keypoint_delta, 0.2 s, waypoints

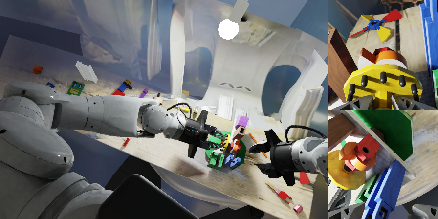R 253 786 128, -40 91 11, 37 27 -89, 38. L 181 871 197, 86 48 -16, -32 26 -91, 13. Camera 972, 0 94 33, 100 0 0

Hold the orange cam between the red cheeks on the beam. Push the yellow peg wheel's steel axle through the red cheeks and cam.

R521516481493489511463483511 L500500500504497512496503489
